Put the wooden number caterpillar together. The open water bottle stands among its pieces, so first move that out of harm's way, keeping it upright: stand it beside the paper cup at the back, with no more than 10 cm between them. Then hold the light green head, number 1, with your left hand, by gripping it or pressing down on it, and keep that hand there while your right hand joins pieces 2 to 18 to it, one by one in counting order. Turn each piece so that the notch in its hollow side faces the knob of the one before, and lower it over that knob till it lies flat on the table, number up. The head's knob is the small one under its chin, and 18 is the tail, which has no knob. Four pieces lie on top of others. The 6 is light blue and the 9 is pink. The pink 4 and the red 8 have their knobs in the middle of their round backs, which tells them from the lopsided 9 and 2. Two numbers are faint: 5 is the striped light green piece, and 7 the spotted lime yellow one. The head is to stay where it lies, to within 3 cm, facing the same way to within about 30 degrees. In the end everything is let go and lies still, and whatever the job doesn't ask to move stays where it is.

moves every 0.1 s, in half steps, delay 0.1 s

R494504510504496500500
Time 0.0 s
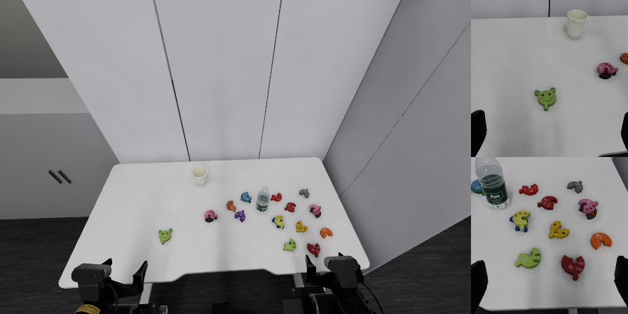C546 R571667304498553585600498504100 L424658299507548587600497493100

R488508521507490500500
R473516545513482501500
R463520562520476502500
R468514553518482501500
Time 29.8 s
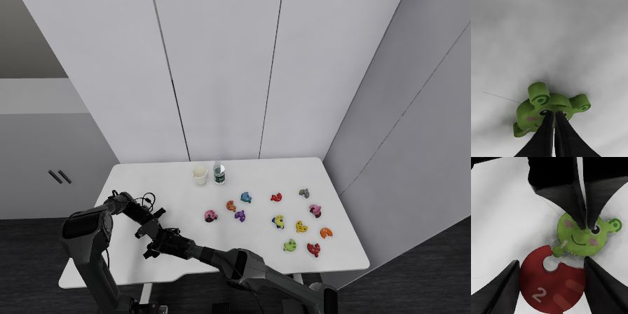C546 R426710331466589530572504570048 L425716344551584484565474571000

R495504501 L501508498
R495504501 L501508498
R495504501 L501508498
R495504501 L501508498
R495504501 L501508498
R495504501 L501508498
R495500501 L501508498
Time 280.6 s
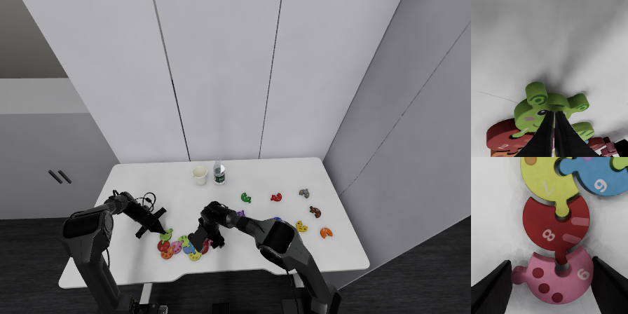C546 R476714333489599494434497575061 L426716344552584484565473571000

R498504499 L498508496
R498506499 L498508496
R498506499 L498508496
R498508499 L498506496
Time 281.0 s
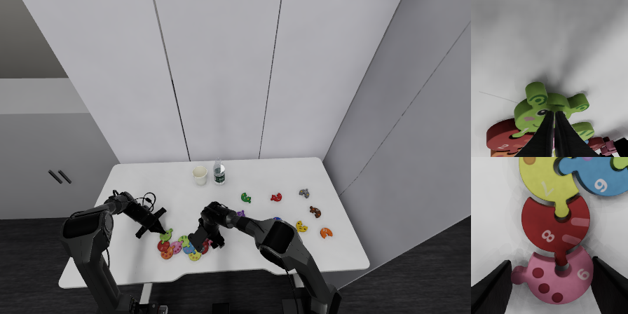C546 R476715333489599494434497575061 L426716344552584484565473571000

R501510498 L498508496
R501508498 L498508496
R499504497 L498508496
L498508496
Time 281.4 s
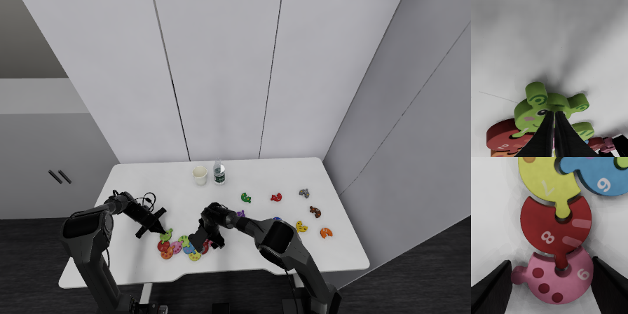C546 R476716333489599494434497575061 L426716344552584484565473571000

L498508496
L498508496
L498508496
L498508496
L498508496
R498504499497498501490 L498508496
R500508500493498503490 L498508496
R500506500491500507490 L498508496
R499500502492500509490 L498508496
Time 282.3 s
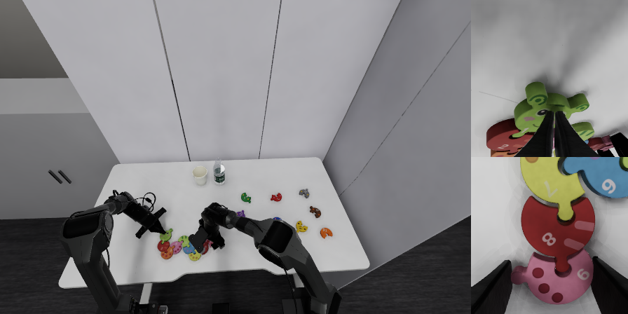C546 R476717333489599492433498574061 L426716344552584484565473571000

R499498502494502506514 L498508496
R499496502498500503508 L498508496
R497496501 L498508496
R497496501 L498508496
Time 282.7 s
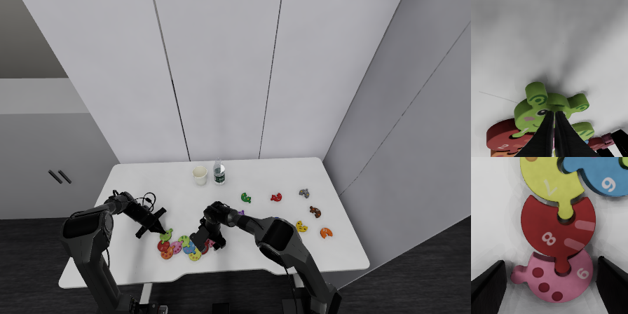C546 R476717333486599490433499574069 L426716344552584484565473571000

R497496501 L498508496
R499496502 L498508496
R499496502 L498508496
R499488502 L498508496
R499480502502500504500 L498508496
R499466502503500507500 L498508496
R499452502507502509500 L498508496
R513454513508498507500 L498508496
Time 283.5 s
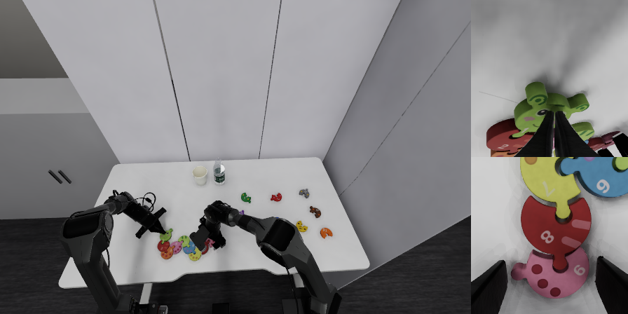C546 R476716333485598490433497574069 L426716344552584484565473571000

R530462525510494503500 L498508496
R547470542513490498500 L498508496
R561472553514488497500 L498508496
R558478551513488494500 L498508496
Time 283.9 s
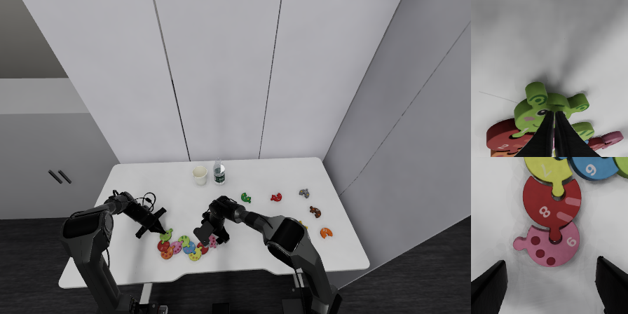C546 R480709337482598494432492572069 L426716344552584484565473571000

R563484554512488491500 L498508496
R566490553512486491500 L498508496
R565494551511486490500 L498508496
R569498553512486488500 L498508496
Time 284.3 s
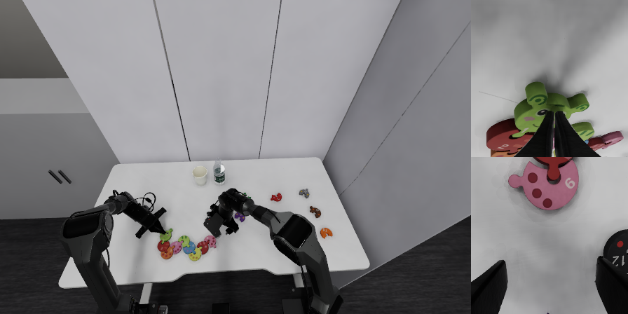C546 R488707346484599499428489568069 L426716344552584484565473571000

R569500555510486487500 L498508496
R567500552510486487500 L498508496
R558502547507488488500 L498506496
R550506537504490489500 L498508496
